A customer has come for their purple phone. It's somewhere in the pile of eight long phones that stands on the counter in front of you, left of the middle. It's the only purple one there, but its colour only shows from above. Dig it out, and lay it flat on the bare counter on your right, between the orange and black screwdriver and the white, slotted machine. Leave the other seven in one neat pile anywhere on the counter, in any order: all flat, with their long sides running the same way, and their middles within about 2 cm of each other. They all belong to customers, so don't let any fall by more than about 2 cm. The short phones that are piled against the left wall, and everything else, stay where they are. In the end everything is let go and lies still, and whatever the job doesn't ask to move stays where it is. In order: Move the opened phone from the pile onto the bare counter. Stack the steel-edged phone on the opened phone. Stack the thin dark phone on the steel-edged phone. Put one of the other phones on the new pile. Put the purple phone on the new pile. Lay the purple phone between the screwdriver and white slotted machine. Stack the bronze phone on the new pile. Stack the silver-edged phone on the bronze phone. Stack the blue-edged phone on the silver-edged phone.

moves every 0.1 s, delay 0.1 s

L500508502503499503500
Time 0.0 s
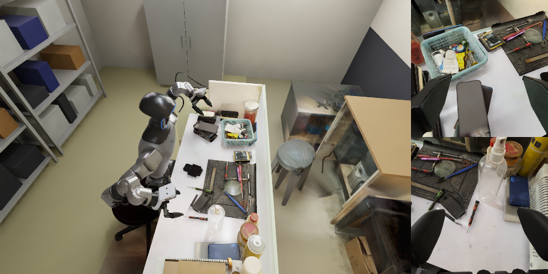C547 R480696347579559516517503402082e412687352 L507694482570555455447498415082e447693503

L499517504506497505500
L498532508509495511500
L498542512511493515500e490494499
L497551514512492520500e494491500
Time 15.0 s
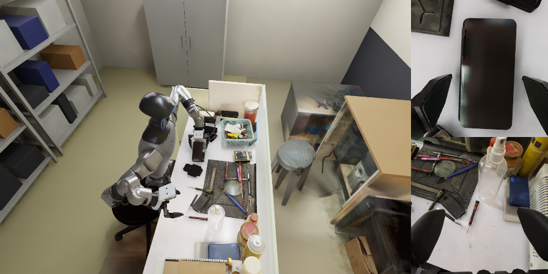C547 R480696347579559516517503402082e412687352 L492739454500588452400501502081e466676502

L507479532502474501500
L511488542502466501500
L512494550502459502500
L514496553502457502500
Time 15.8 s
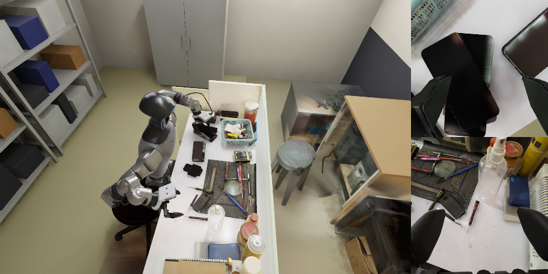C547 R480696347579559516517503402082e412687352 L501732484533590471432501426081e446682504

L503498516500487501500
L502498507500494500500
L501498501
L501497500
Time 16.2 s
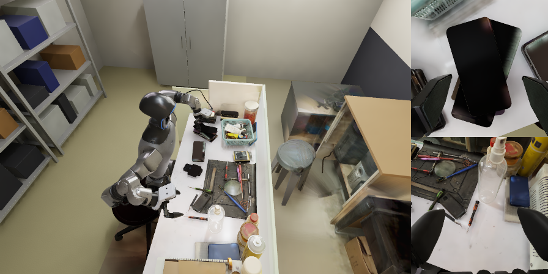C547 R480696347579559516517503402082e412687352 L502732490536590477445500416081e445683504

L501497500
L501497500
hold
hold
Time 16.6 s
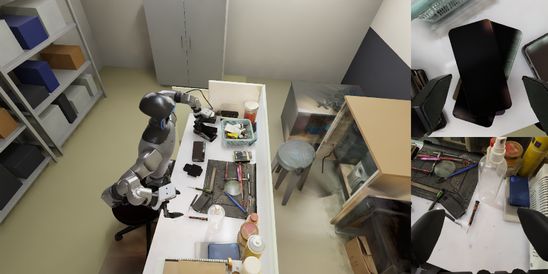C547 R480696347579559516517503402082e412687352 L502731490537590477446501416081e445683504

hold
hold
L503503501499490498492
L506506502498479497492
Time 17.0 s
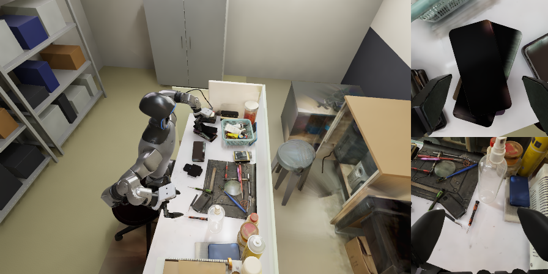C547 R480696347579559516517503402082e412687352 L503731490538590478447501415080e445684504

L504513501497477498495
L499520500498481501500
L497520499499490502500
L497516498499496502500
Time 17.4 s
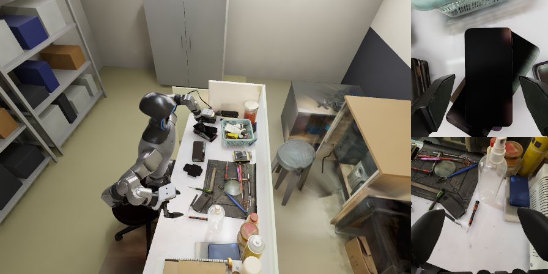C547 R480696347579559516517503402082e412687352 L505735491547587486469501405074e445691503

L497510499500499501488
L499505500501500500488
L500502500501500500482
L501501500501501500488
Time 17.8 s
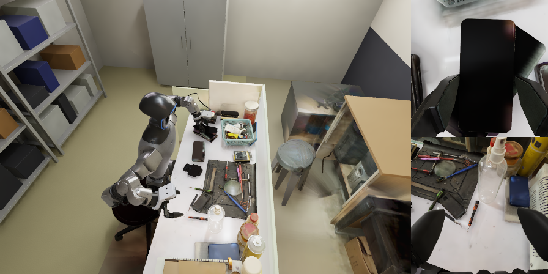C547 R480696347579559516517503402082e412687352 L504738491546588486472499404062e445693503

L500498500501501500490
L500496500501501500490
L501490500501500500490
L501485499
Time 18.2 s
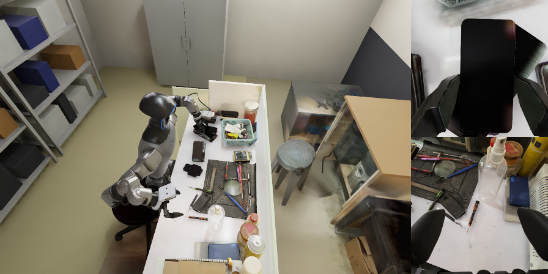C547 R480696347579559516517503402082e412687352 L504737491546588487472500404061e445692503

L501488498
L501494499
L501498499
L501499499
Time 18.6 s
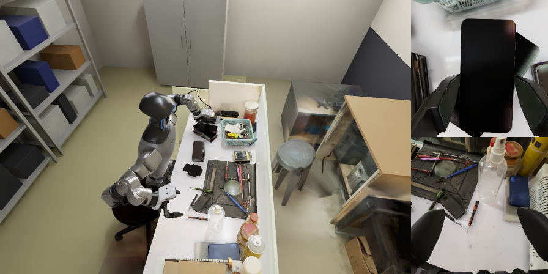C547 R480696347579559516517503402082e412687352 L504734491546588487472500404061e445691503

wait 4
L498499491500509499490
L495499483500517499490
L492499471501531499490
L490500461501541499490
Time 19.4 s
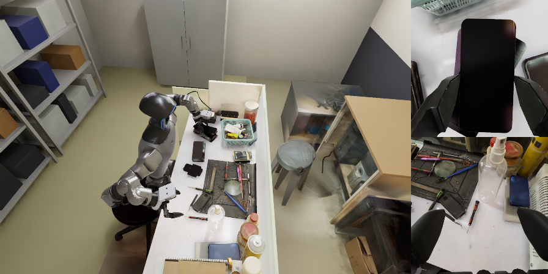C547 R480696347579559516517503402082e412687352 L503734486543588480459499409061e445690503

L487501454501548499490
L485501452500550499490
L484501451500551499490
L482502451500551500490
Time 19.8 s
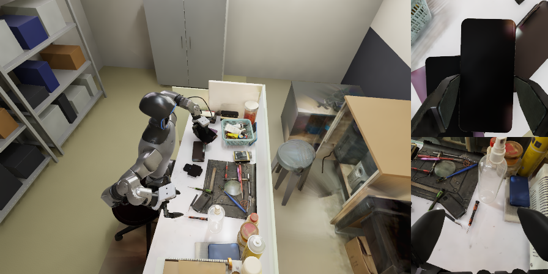C547 R480696347579559516517503402082e412687352 L499733470527588460416500445061e449684504

L483507457500545500490
L484511463500540500490
L489519477499525501490
L494524488499513501490
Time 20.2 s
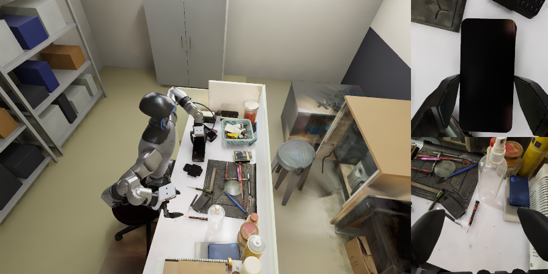C547 R480696347579559516517503402082e412687352 L493735455501588452400500498061e462678503

L498521498
L498515501
L499509502
L499505502
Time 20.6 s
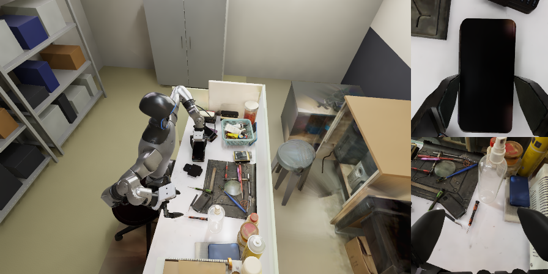C547 R480696347579559516517503402082e412687352 L492741453497588452400500505061e469676501

L499503502500499500522
L499502502500499500522
L499502502501499500514
L499502502
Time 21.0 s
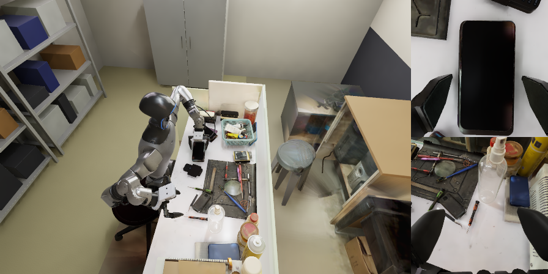C547 R480696347579559516517503402082e412687352 L492742452498587451400500505081e469675501

L499502502
hold
hold
hold
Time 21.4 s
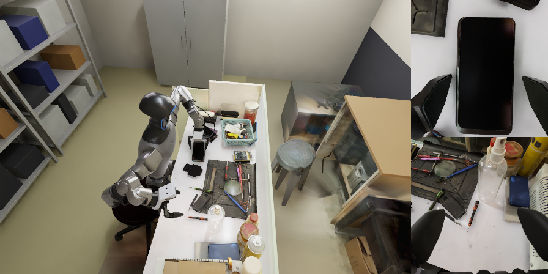C547 R480696347579559516517503402082e412687352 L492742453498588452400500505081e469676501

L501489501500499500500
L501478503500497500500
L505475514500487499500
L509479526502478500500
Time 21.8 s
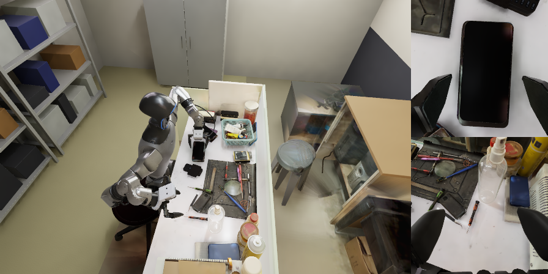C547 R480696347579559516517503402082e412687352 L492738454500587451400500500081e464678503

L514487540503466500500
L516493547504459501500
L516496551502455502500
L517496553502453502500
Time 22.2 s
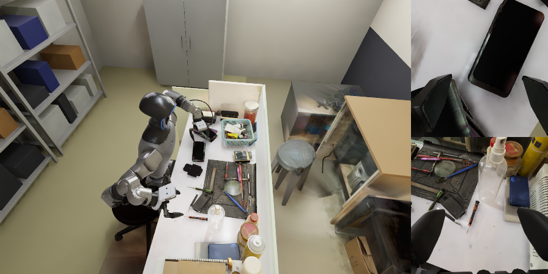C547 R480696347579559516517503402082e412687352 L497734467520588457409501459081e451684504

L516496551501454502500
L515496549501456502500
L510497539501465503500
L506498530500474503500
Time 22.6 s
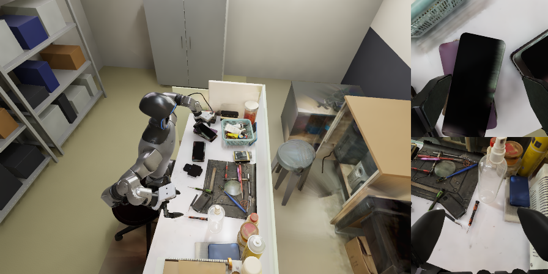C547 R480696347579559516517503402082e412687352 L503733485538589475443501418081e447687504

L502499516500486502500
L500499507500494501500
L500499502
L501498501
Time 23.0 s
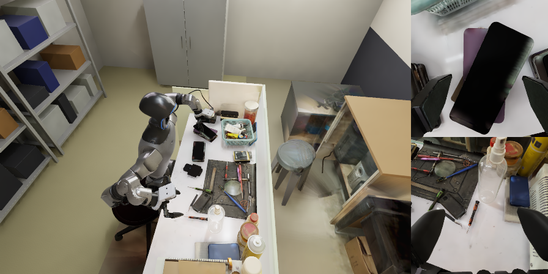C547 R480696347579559516517503402082e412687352 L504733490539590482457501410081e448689504

L501498500
L501498500
L501498500
hold
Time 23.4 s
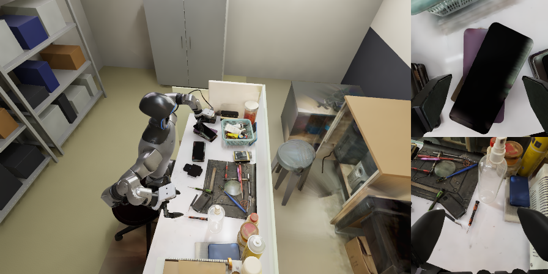C547 R480696347579559516517503402082e412687352 L504733490539590482458500409081e448689504

hold
hold
hold
L498502500500509500494
L495505499500518500494
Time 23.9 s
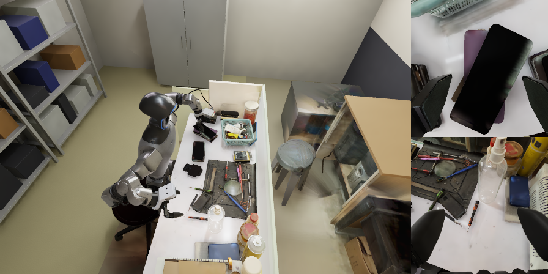C547 R480696347579559516517503402082e412687352 L504733490539590481457500410080e448688504

L495507501501528499500
L495508499501533498500
L496512500501526498500
L496515500501517499500
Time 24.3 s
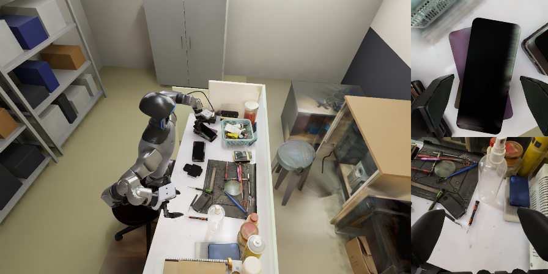C547 R480696347579559516517503402082e412687352 L503735490532590470432500427076e447684504

L497515501501508501500
L497512501501504501500
L498508501500502501488
L498505500500501500488
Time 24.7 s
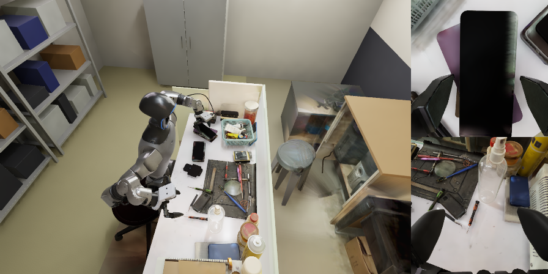C547 R480696347579559516517503402082e412687352 L502739490529590467424500434073e447684504

L499502501501500500482
L499501500501500500488
L499498501501500500490
L499496501500500500490
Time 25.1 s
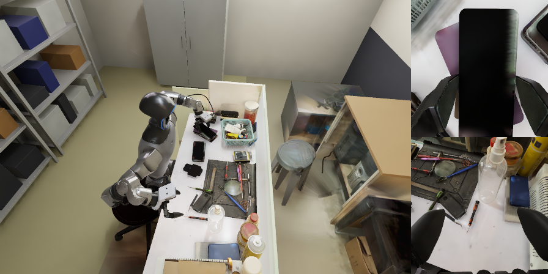C547 R480696347579559516517503402082e412687352 L502739490529590467424500434063e447684504

L500490501500500500490
L500486500
L500489500
L500494499
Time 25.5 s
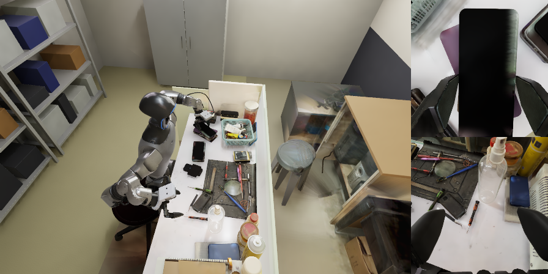C547 R480696347579559516517503402082e412687352 L502737490529590468425500434063e447684504

L500498499
hold
hold
L498495494500503500490
L497491489500506500490
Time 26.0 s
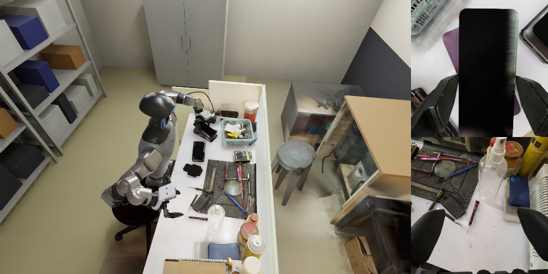C547 R480696347579559516517503402082e412687352 L502736490529590468424501435063e447683504

L494492474500515500490
L491495462499522499490
L488498450499529500490
L486499446500533500490
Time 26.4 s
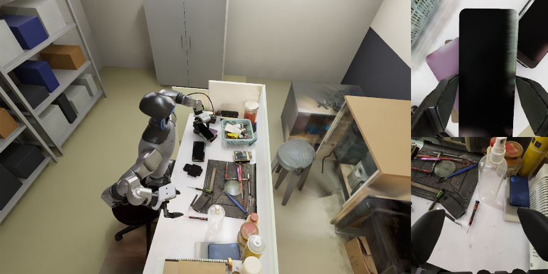C547 R480696347579559516517503402082e412687352 L499733481522590462414500450063e448682504

L484501444500534500490
L484501444500532500490
L486506453499527500490
L486512461499522502490
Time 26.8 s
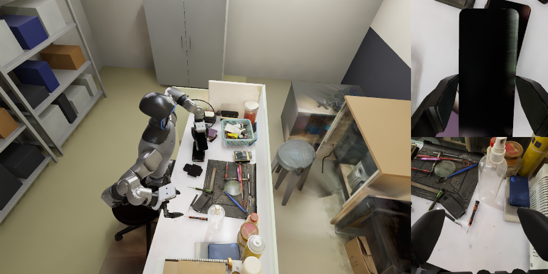C547 R480696347579559516517503402082e412687352 L495733461506590458401502489063e458679504

L491518478499512502490
L494520487498506501490
L497516496
L498512499
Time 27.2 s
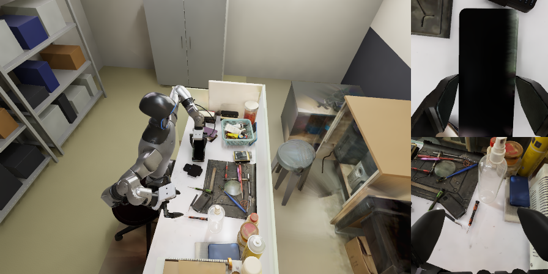C547 R480696347579559516517503402082e412687352 L492739453498590457400501506063e468675501

L499507500
L499505500
L499502500500499501520
L499501500500499501520
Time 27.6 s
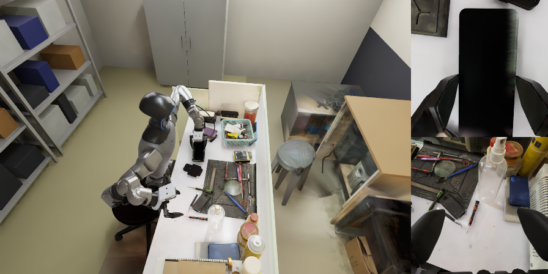C547 R480696347579559516517503402082e412687352 L492741453498590456400501505066e469675501

L499501501501499501513
hold
hold
hold
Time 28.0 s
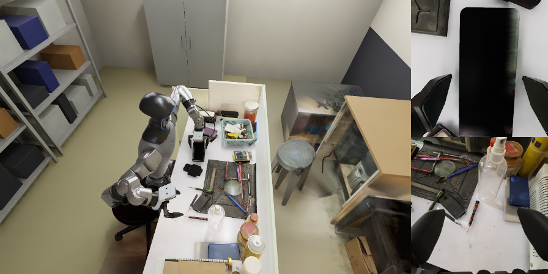C547 R480696347579559516517503402082e412687352 L492741453498590457400500505081e470675501

hold
hold
L500492502500499500500
L501485504500497500500
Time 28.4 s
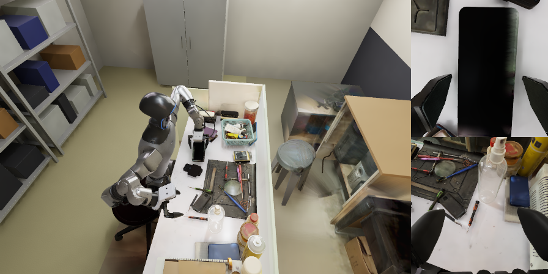C547 R480696347579559516517503402082e412687352 L492741453498590457400500504081e468675501

L505484516500488499500
L508488528500480499500
L512493541501470499500
L515496549502466499500
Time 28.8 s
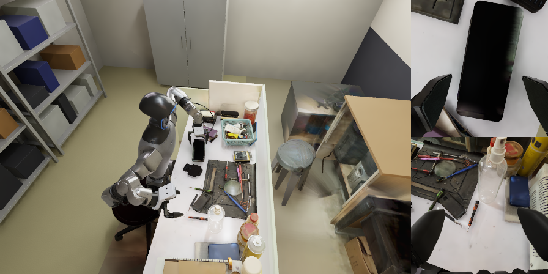C547 R480696347579559516517503402082e412687352 L493736459506589455401499485081e459679504

L516498554503463499500
L515498555503463500500
L513498551502465500500
L512497548501466500500
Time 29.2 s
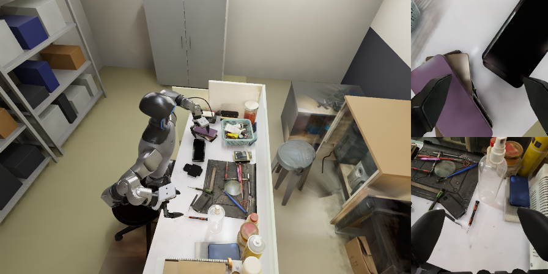C547 R480696347579559516517503402082e412687352 L498736477525590463417500445081e448683504

L509498538501473500500
L508498529501479500500
L504498517501489500500
L502498510501494499500
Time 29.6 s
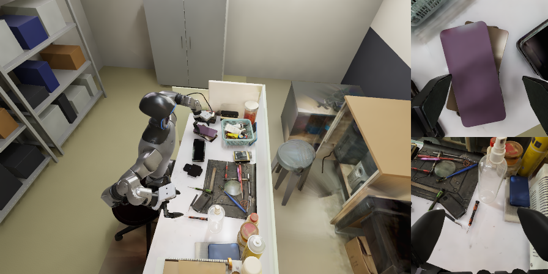C547 R480696347579559516517503402082e412687352 L501736488533590472437499422081e445685504

L501498505
L501498503
L501498503
L501498503
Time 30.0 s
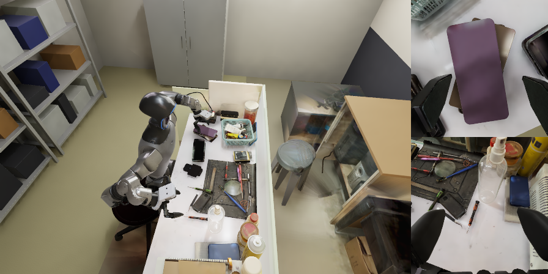C547 R480696347579559516517503402082e412687352 L501735489535590474440500420081e445685504

L501498502
hold
hold
hold
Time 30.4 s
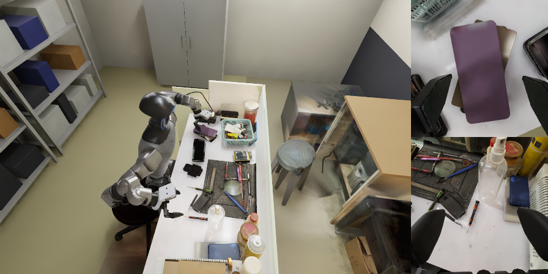C547 R480696347579559516517503402082e412687352 L502735490536590474440501420081e445685503

hold
L502505502499492499495
L504509504497484497495
L502516502496484497500
L500520501497488499500
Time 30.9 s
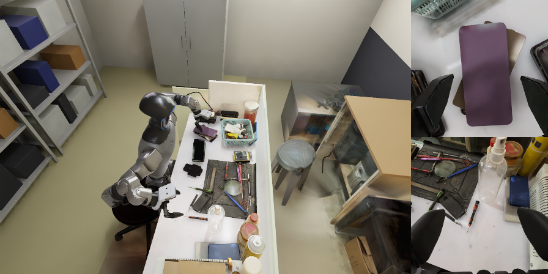C547 R480696347579559516517503402082e412687352 L503736491542588477450502414077e444687503

L499517499499494501500
L499513498
L499508498500500501488
L500504498500501500488
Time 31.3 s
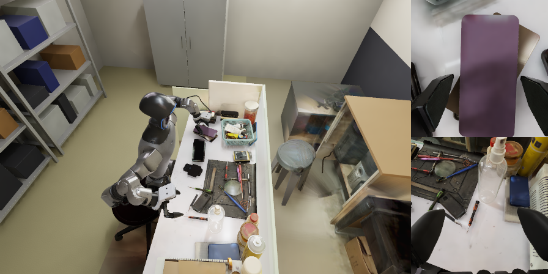C547 R480696347579559516517503402082e412687352 L503741492544588480457500410074e443691503

L500502499500501500482
L500501499500501500487
L500498499500501500490
L500496499500501500490
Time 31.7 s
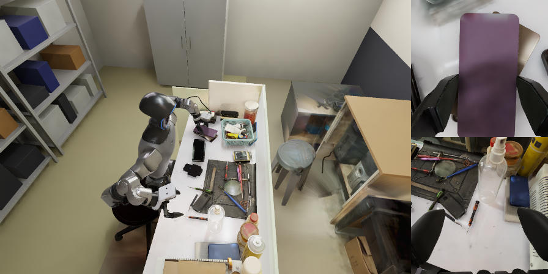C547 R480696347579559516517503402082e412687352 L503742491544588479457500410064e443691503

L500490499500501500490
L501485499
L502488498
L502493497
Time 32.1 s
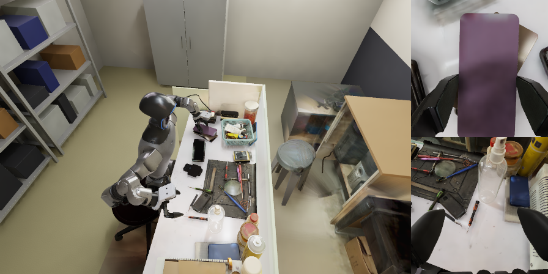C547 R480696347579559516517503402082e412687352 L503739492543588480457501410064e443690503

L501497497
L501498497
L501498498
L501498498
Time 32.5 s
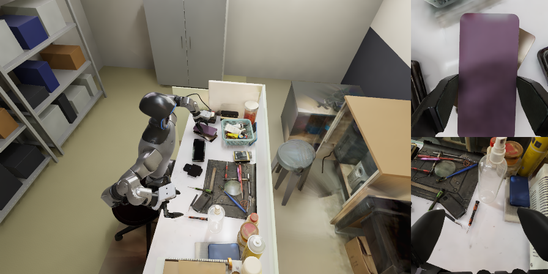C547 R480696347579559516517503402082e412687352 L503738492543588480457501410064e443690503

L501498498
L501499499
hold
hold
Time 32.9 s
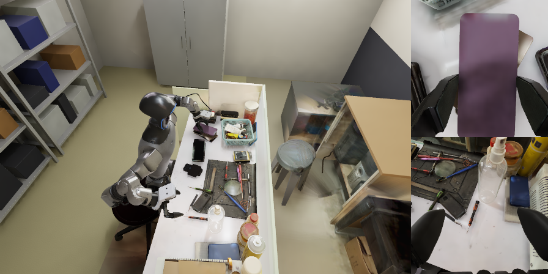C547 R480696347579559516517503402082e412687352 L503738492543588479457500410064e443690503

hold
hold
L499495496500503500490
L498490491500508500490
L494491476500520500490
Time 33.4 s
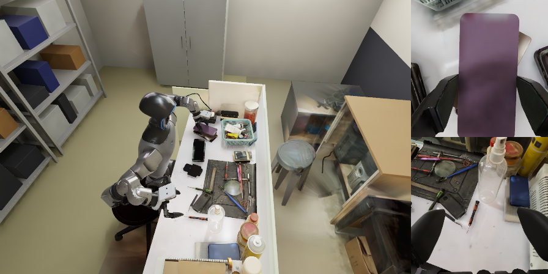C547 R480696347579559516517503402082e412687352 L503737490542588478453500412064e443688503

L492494465500530499490
L490497456501539498490
L488500452501543498490
L485501449500545499490
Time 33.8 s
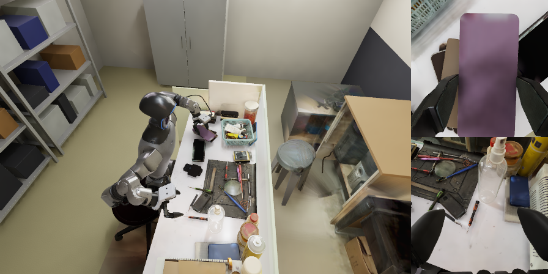C547 R480696347579559516517503402082e412687352 L500735478532588464425500434064e446685503

L484501450500544500490
L485502454500541500490
L486503457500538500490
L489507469500528500490
